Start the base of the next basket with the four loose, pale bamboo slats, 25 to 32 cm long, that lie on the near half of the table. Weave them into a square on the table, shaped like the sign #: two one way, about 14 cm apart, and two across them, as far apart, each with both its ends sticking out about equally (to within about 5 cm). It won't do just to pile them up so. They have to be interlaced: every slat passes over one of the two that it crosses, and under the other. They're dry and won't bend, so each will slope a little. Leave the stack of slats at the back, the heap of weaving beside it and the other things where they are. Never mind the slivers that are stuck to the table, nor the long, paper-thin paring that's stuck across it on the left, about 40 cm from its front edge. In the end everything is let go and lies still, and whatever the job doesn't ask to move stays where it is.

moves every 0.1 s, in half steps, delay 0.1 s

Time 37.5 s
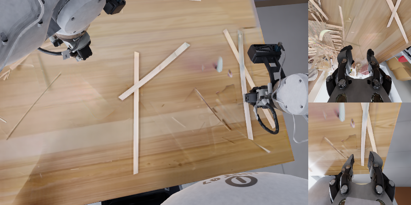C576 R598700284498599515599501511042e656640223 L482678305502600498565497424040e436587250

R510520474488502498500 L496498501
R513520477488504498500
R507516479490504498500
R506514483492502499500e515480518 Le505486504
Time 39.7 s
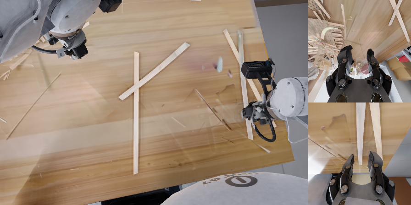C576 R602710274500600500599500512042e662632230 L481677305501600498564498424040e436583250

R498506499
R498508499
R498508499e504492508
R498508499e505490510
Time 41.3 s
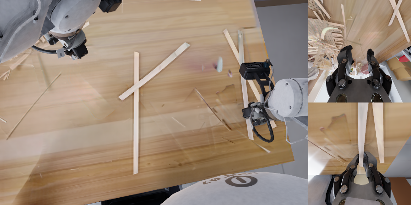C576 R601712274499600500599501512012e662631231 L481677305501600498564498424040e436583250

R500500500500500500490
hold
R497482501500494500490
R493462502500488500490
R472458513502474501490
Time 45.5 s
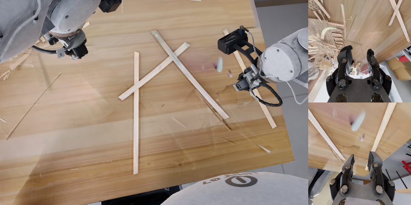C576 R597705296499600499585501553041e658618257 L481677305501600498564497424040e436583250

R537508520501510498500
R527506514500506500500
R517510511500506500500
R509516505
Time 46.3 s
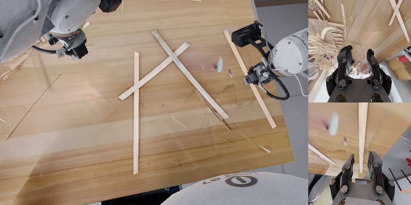C576 R605710300499600500589501546041e660617256 L481677305501600498564497424040e436583250

R502514501
R502508501
R501504498
hold
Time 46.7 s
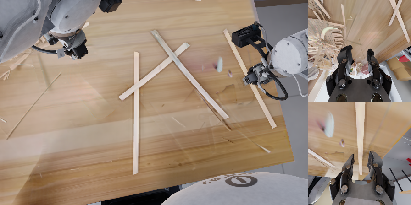C576 R605711300499600500589500545041e659618256 L481677305501600498564497424040e436583250

hold
R498504499498502499460
R498506499498502499460
R501504498498500499473
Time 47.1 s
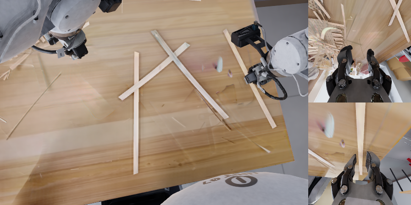C576 R605712300499600500589500545019e659618256 L481677305501600498564497424040e436583250

R503502499500500500490
R503502499500500500490
R503502499500500500490
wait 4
R501486498498492499490
R499470497498486499490
R487464495500474500490
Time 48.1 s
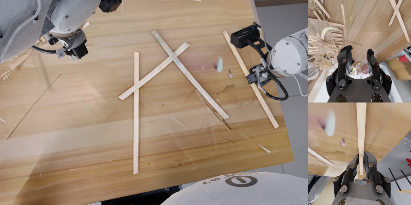C576 R605710300500600499587501549011e659617256 L481677305501600498564497424040e436583250

R476468491502464501490
R468478484502462501490
R466484481500462500490
R463490480500462500490
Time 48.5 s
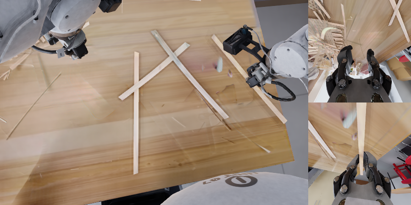C576 R601705298500600500573500568011e659616257 L481677305501600498564497424040e436583250

R460492481500462500490
R461496479500460500490
R460496481500460500490
R461498479500462500490
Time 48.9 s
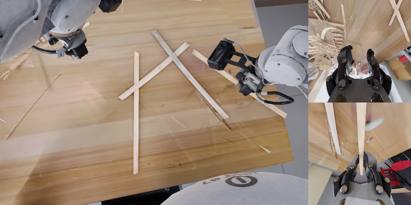C576 R593704294500600500549500587011e656617261 L481677305501600498564497424040e436583250

R460498481500462500490e482494525
R463498480500462500490e480492527
R461496484500462500490
R462498482500460500490
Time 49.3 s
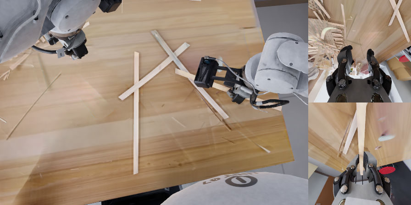C576 R586704290500600499524501597011e653617265 L481677305501600498564497424040e436583250

R463498480500460500490
R463498480500462500490
R460498481500462500490
R460500481500462500490e473492528
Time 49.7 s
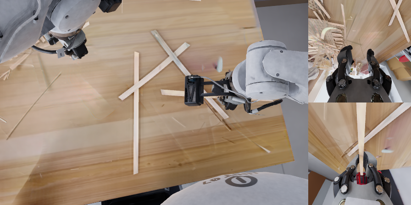C576 R579704287500600499499501600011e649618268 L481677305501600498564497424040e436583250

R463500480500462500490e470488530
R464500483502460501490
R462500482502460501490
R463502480500460500490
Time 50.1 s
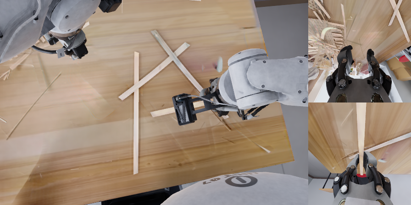C576 R572704284500600500472500596011e643618273 L481677305501600498564497424040e436583250

R462504482500462500490
R465508485500466500490e463492527
R472510488500470500490e466488524
R481508495503476499490
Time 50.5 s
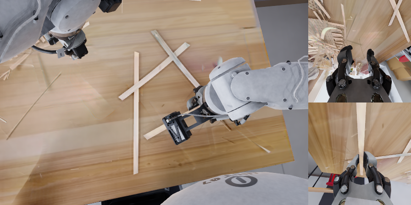C576 R565706280500600499448501585011e637618277 L481677305501600498564497424040e436583250

R488504498500488500490
R494508498500492500490
R497512501500492500490
R496514499500492500490e486494510
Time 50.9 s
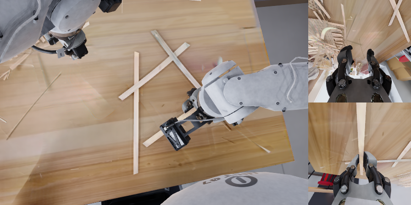C576 R562707280500600500440500580011e634617279 L481677305501600498564497424040e436583250

R496516499500492500490e486494510
R497514503503492499490
R497510501501494498490
R498506499
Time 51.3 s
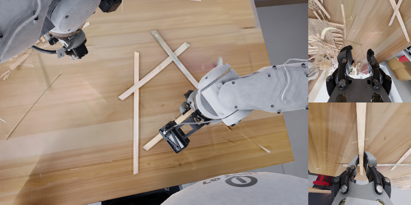C576 R561710279500600500435500576011e632617280 L481677305501600498564497424040e436583250

hold
hold
hold
hold
R500500500500500500531
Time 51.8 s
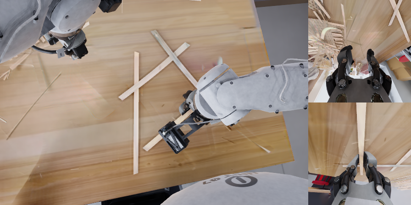C576 R561710279501600500435501576011e631617280 L481677305501600498564497424040e436583250

R500498500500500500531
R492482499500492500525
R483466500500484500506
R460466500502472501500
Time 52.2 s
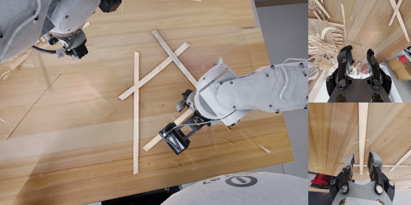C576 R561709279501600499432502573040e630617280 L481677305501600498564497424040e436583250

R441476500502464501500
R432486499501462503500
R434490501501462503500
R434494501502462501500e428478523
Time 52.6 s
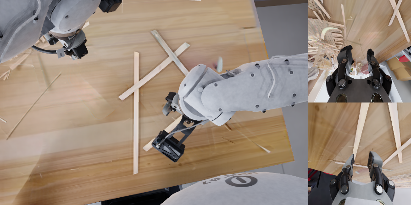C576 R550705278501600499415501553041e621615284 L481677305501600498564497424040e436583250

R432496501502462501500e422470523
R437500503503460499500
R440502502502462501500
R461502501502478501500
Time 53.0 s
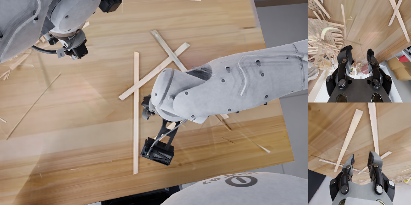C576 R536705278501600500404501527041e607612287 L481677305501600498564497424040e436583250

R467504499500482500500e453472506
R464508500500478500500e444464507
R466506507504478501500
R479506505502486501500
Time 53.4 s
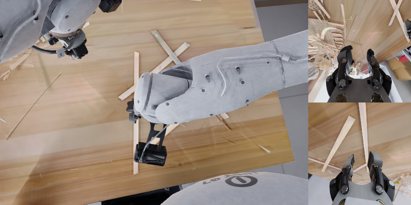C576 R528706277500600500401500512041e597609288 L481677305501600498564497424040e436583250

R487512502500490500500e466474500
R492514504501492498500e465470502
R497512509503492499500
R495512507502494501500
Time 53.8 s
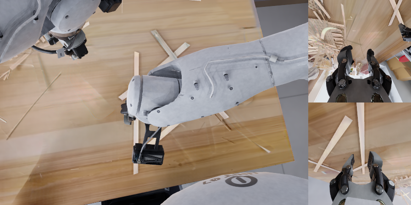C576 R525709277501600500400501503041e590605288 L481677305501600498564497424040e436583250

R495514502502496501500e471476498
R494514498500494500500e463468497
R498510506503492499500
R499504508
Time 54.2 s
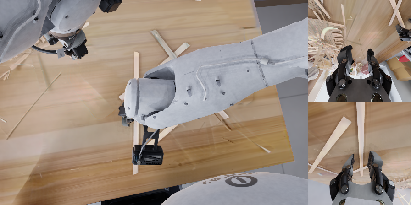C576 R524712277500600500400500499041e586602287 L481677305501600498564497424040e436583250

Re490490498
Re492490499
hold
hold
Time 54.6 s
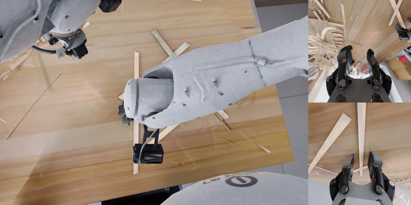C576 R524712277500600500400500498041e585601287 L481677305501600498564497424040e436583250

hold
R497502501500502500460
R497502501500502500460
R497498501500500500473e482482498
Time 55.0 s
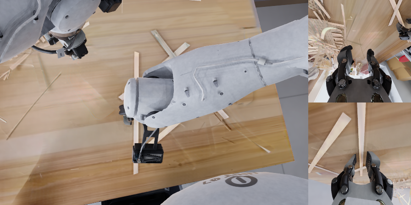C576 R524712277501600500400501499019e585600287 L481677305501600498564497424040e436583250

R497498501500500500492e482484498
R499496502502500501492
R499498502500500500492
hold
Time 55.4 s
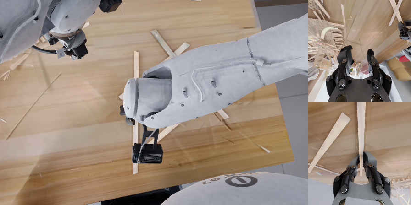C576 R524711277501600500400501499009e583598287 L481677305501600498564497424040e436583250

hold
hold
hold
R500492500497500501492
R500486500496500501492
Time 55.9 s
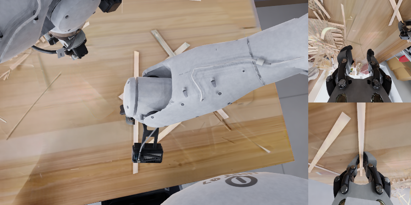C576 R524711277501600500400501499009e583598287 L481677305501600498564497424040e436583250

R510484502494484500492e487456500
R518484502496470501492e482442498
R528490512501464498492
R526498510501464498492
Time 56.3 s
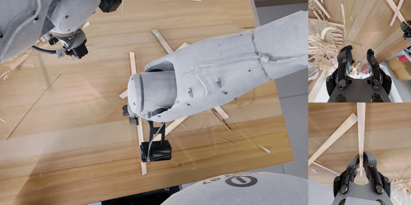C576 R526709277500600496401500485009e581591287 L481677305501600498564497424040e436583250

R525500507501464498492
R524500509501464498492e484466492
R524500511500464500492e486468493
R527500514503464499492
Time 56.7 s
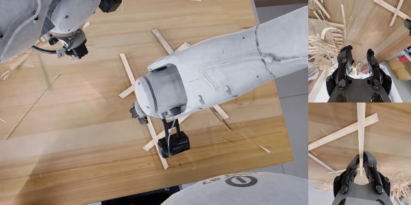C576 R529708278501600496408499460009e580585286 L481677305501600498564497424040e436583250

R518500509501480498492
R514500507501482498492
R512500509500478500492
R515500512501478498492e509498503
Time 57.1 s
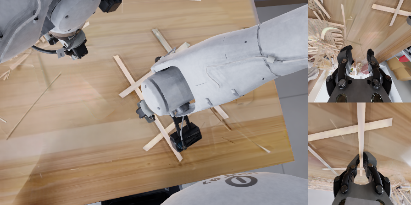C576 R532708280502600497417500444009e578582285 L481677305501600498564497424040e436583250

R512506509502484501492e512508507
R508512503501490503492
R506514500501490503492
R506510500
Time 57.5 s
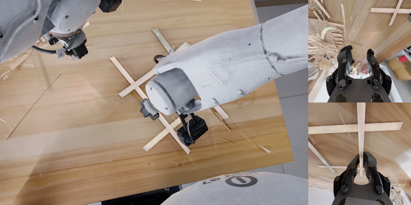C576 R533709282501600498424500435009e579582286 L481677305501600498564497424040e436583250

R503506497
R501502496
hold
hold
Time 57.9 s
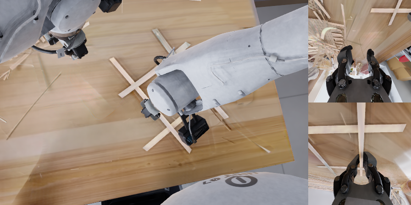C576 R534710281501600499425500434009e579582286 L481677305501600498564497424040e436583250

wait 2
R500500500500500500540
R500500500500500500540
R502484501500500500540
R504468499500500500540
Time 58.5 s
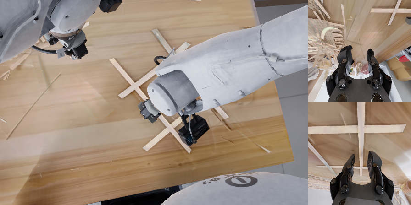C576 R534710281501600499425500434043e580581286 L481677305501600498564497424040e436583250

R528434504500500500540
R554412505500502500540e571424502
R566424507500502500540e578432503
R562446505500500500527
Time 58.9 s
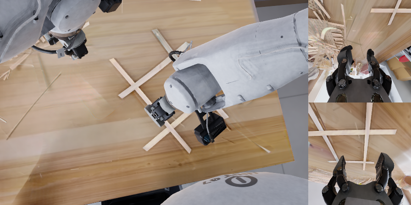C576 R542698281502600498425500434100e588572286 L481677305501600498564497424040e436583250

R563458503500500500513
R545472506
R547476504
R559474502
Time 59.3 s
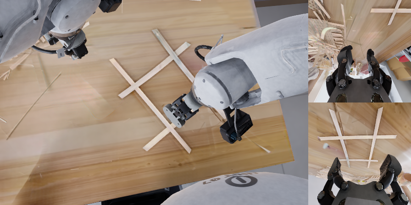C576 R552691282502600498425500434120e598563285 L481677305501600498564497424040e436583250

R571472504
R547480504
R547478504
R558474504
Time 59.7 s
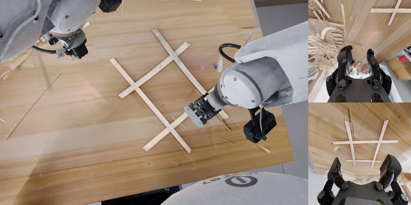C576 R564686282502600498425500434120e607557282 L481677305501600498564497424040e436583250

R568472506
R547478504
R560462505
R583442505
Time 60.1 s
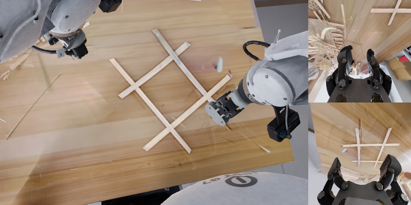C576 R575681282502600498425500433120e615551277 L481677305501600498564497424040e436583250

R559458507
R519482505
hold
hold
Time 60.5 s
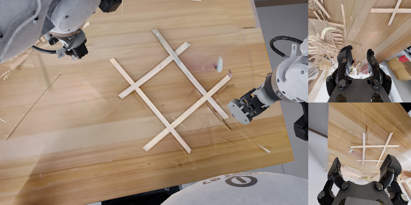C576 R584675283502600498425500434120e622544271 L481677305501600498564497424040e436583250

hold
hold
hold
hold
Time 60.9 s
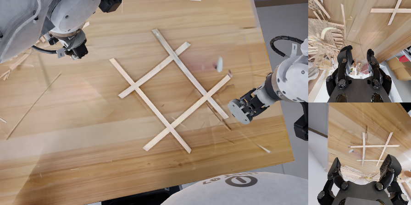C576 R584675283502600498425500434120e623544270 L481677305501600498564497424040e436583250

hold
hold
hold
hold
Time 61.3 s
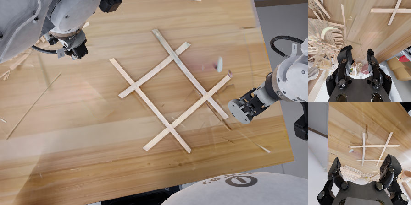C576 R584675283502600498425500434120e623544270 L481677305501600498564497424040e436583250

hold
hold
hold
hold
